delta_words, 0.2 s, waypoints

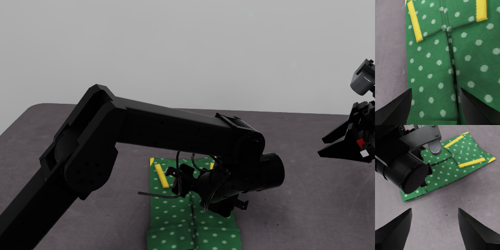R 240 341 580, -72 62 32, 42 2 91, 50. L 9 503 647, -39 70 59, 87 50 -2, 51. Camera 564, 0 46 89, 100 0 0

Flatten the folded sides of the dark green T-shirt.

R right 0 open 1 L left 1 away 1 tipaway 0 open 1
